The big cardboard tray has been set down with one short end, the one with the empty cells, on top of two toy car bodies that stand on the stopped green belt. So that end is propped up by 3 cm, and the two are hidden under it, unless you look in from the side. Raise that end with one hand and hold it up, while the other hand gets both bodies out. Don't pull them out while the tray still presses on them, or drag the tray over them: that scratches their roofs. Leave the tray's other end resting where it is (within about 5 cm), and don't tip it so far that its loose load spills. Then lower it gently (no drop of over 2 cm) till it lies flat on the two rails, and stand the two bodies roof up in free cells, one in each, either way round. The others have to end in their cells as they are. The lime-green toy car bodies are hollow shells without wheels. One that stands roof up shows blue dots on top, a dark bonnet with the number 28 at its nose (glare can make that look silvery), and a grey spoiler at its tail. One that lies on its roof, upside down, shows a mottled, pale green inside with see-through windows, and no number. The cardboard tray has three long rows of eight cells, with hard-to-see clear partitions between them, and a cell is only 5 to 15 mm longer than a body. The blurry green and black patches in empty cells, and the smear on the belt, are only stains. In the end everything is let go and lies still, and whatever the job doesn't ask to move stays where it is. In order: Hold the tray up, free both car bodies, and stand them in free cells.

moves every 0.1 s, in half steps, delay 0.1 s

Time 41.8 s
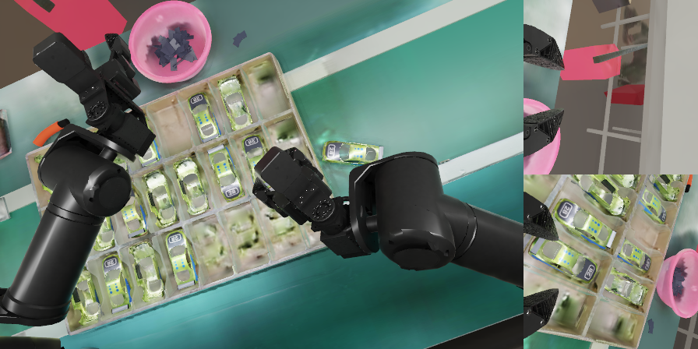C581 R489662273454578542565498576064e594604222 L404636331451538579585500553049e410597199

R627504527496454487500
R627506525496452487505
R629510518492450486500
R620516520494460487505
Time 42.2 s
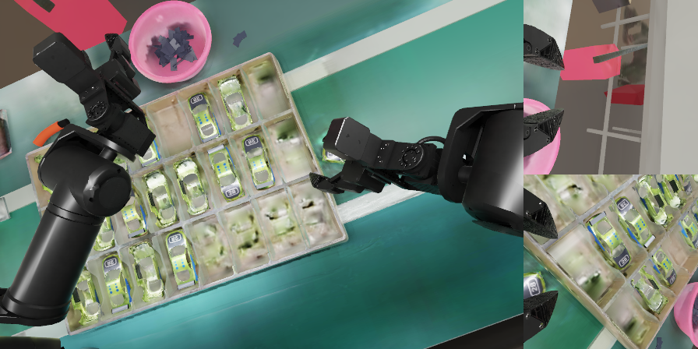C581 R513662277447583519533499595068e614581228 L404636331451538579585500553049e410597199

R608520520496466487500
R579526514495482493500
R558530517
R528522505
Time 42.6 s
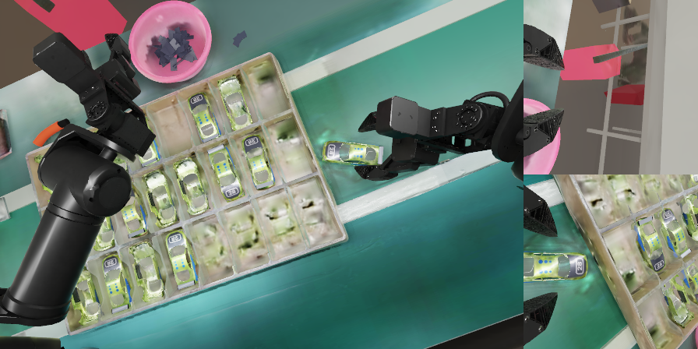C581 R531666281449586507513500599072e620569228 L404636331451538579585500553049e410597199

R513510498
hold
hold
R490520500500498498500
R478540500
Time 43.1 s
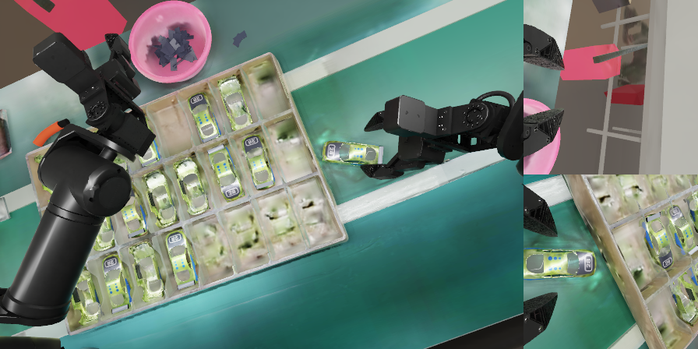C581 R534668282451587507513500599072e620569228 L404636331451538579585500553049e410597199

R472546497
R478544500
R484538501500500502493
R486534501500500502493
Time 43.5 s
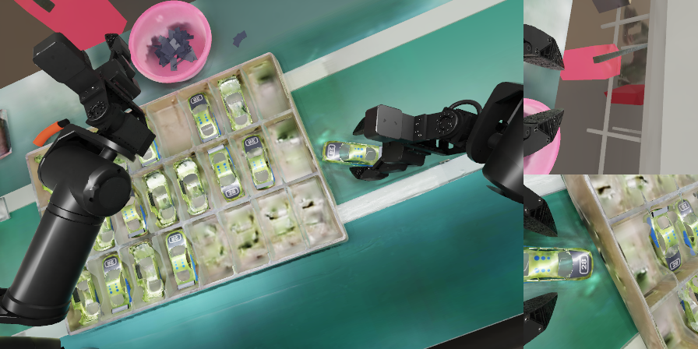C581 R529677282450587506513500599072e616577228 L404636331451538579585500553049e410597199

R496520501500500500465
R498506498500500500468
R500500502500500500476
R502500502500500500485
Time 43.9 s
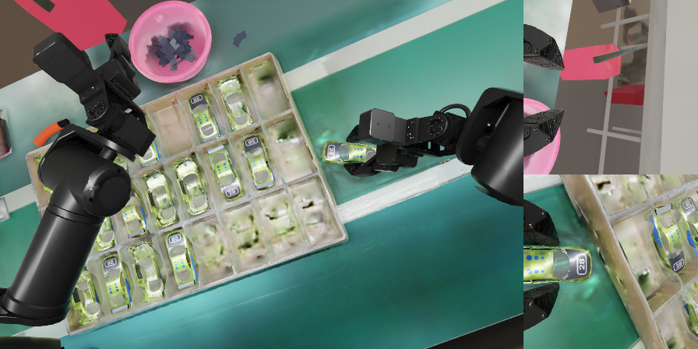C581 R528680282450586506512500599051e614580228 L404636331451538579585500553049e410597199

R500500502500500500485
R500500500500500500485
R500474500
R500446500
R495416505502502500490
R491402502502504500490
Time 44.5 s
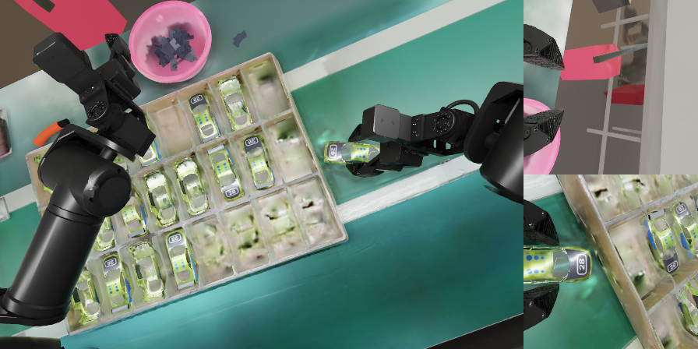C581 R528674281451587505513501599051e616577229 L404636331451538579585500553049e410597199

R463422479504524501490
R439450456504544501490e493536482
R422480427500548502490e471588470
R419492432499550504490
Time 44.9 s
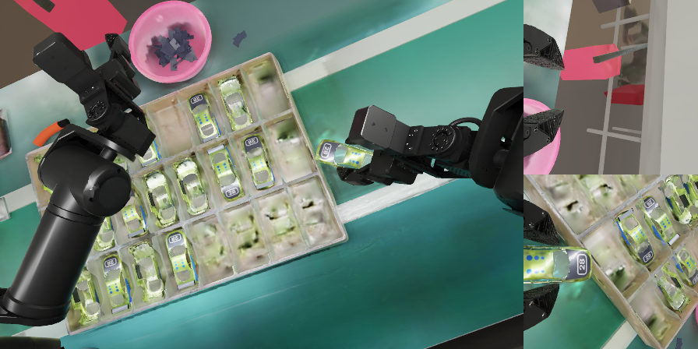C581 R521661276455587518536499593051e616578227 L404636331451538579585500553049e410597199

R421498431499554504490
R418498428499556504490e407640422
R419500422497560504490e391634407
R414502417497562504490e379620392
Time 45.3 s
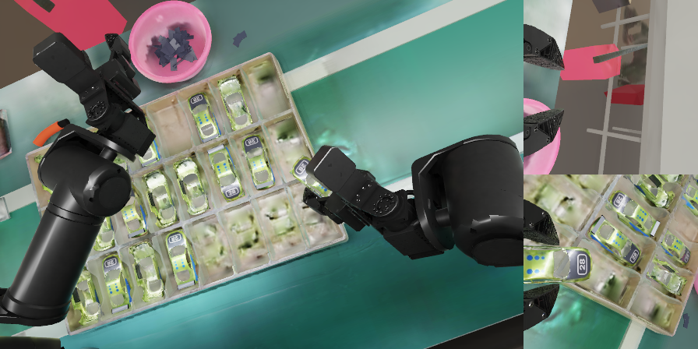C581 R508661265464586535567498574051e603600216 L404636331451538579585500553049e410597199

R416504413495558503490e377596386
R421504412493550505490e384568389
R442508439495536503490
R460516454496524501490
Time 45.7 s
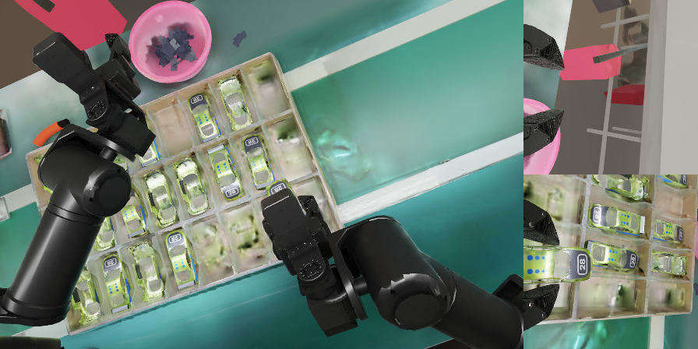C581 R493661251479586546591499543051e581618197 L404636331451538579585500553049e410597199

R482512476498512500490
R492504486
hold
hold
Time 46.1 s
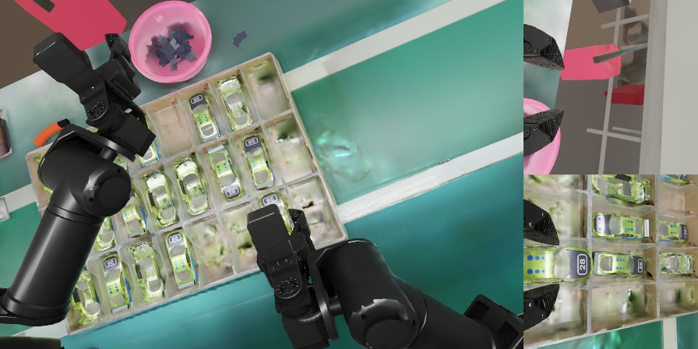C581 R489663247482587547593500535051e576620190 L404636331451538579585500553049e410597199

hold
R499518496
R497536493
R500546490
R501546494
R503540496
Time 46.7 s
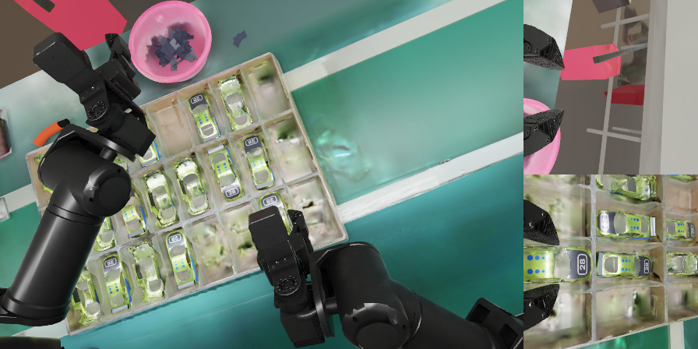C581 R489669247482586547594500535051e577619189 L404636331451538579585500553049e410597199

R503534496e500498488
R501530496e500500488
R501528496
R500516498
